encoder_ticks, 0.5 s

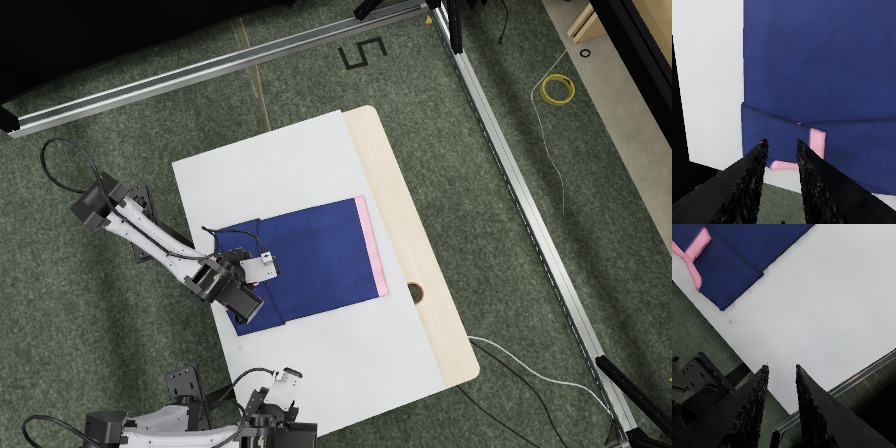R joints -22 78 59 -72 -19 -69, 220 -278 124, 11 30 -95, 74 -66 -13, 31. L joints -55 106 80 -68 -26 -51, 248 30 96, 32 30 -90, -4 -94 -33, 32. Camera 383 -209 1218, 8 23 -97, 94 -33 0
1803,2936,2721,1234,1835,1261,31,1423,3256,2956,1277,1749,1464,32

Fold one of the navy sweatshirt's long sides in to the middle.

1969,2807,2568,1386,1721,1403,30,1613,3124,2803,1449,1867,1682,32
